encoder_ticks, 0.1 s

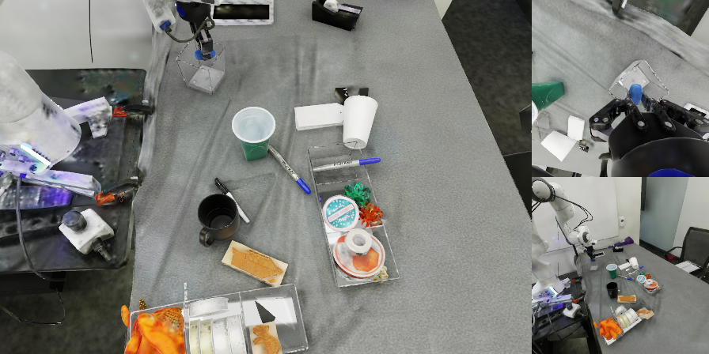R joints -26 15 52 -150 -38 157 41, 365 228 109, 3 -1 -100, -32 95 -2, 27. Camera 464 -479 752, 4 45 -89, 100 -8 1
1755,2221,2642,343,1612,3834,2510,27

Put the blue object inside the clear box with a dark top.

1828,2289,2554,361,1529,3847,2589,0
